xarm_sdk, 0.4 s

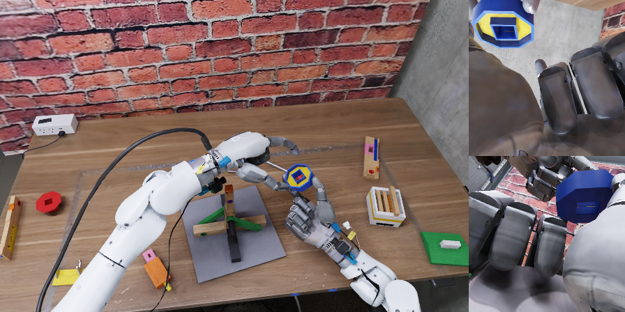R 453 -151 261, 24 36 90, -54 -72 43, 59, tips -65 -132 232, -63 -204 233, -26 -147 132, -5 -150 127, 11 -158 120. L 474 -120 285, -13 -68 -73, 85 -45 27, 75, tips -84 126 218, -84 214 217, -34 149 119, -14 153 120, 4 157 115. Camera 41 66 873, 64 -10 -76, -15 -99 0
right.set_servo_cartesian([453.0, -150.8, 260.7, 25.4, 1.3, 143.7])
right.set_gripper_position(533)
right.move_thumb(-65.0, -131.8, 232.5)
right.move_index(-63.2, -204.4, 232.9)
right.move_middle(-26.2, -147.2, 132.5)
right.move_ring(-5.1, -150.0, 127.0)
right.move_little(11.4, -158.2, 120.4)
left.set_servo_cartesian([474.3, -119.7, 284.8, 159.7, 39.3, 48.8])
left.set_gripper_position(678)
left.move_thumb(-84.0, 125.9, 217.5)
left.move_index(-83.9, 214.5, 217.2)
left.move_middle(-33.8, 149.3, 119.4)
left.move_ring(-14.3, 153.1, 119.5)
left.move_little(3.8, 157.1, 114.7)

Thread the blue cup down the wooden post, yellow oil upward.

right.set_servo_cartesian([452.8, -151.1, 260.9, 25.4, 1.2, 143.7])
right.set_gripper_position(148)
right.move_index(-63.1, -204.1, 232.9)
right.move_middle(-26.2, -147.2, 132.4)
right.move_ring(-5.1, -149.9, 127.1)
left.set_servo_cartesian([473.0, -122.3, 284.1, 159.7, 39.3, 48.6])
left.set_gripper_position(703)
left.move_thumb(-83.9, 126.1, 217.6)
left.move_index(-83.8, 214.2, 217.3)
left.move_middle(-33.8, 149.2, 119.5)
left.move_little(3.8, 157.2, 114.6)
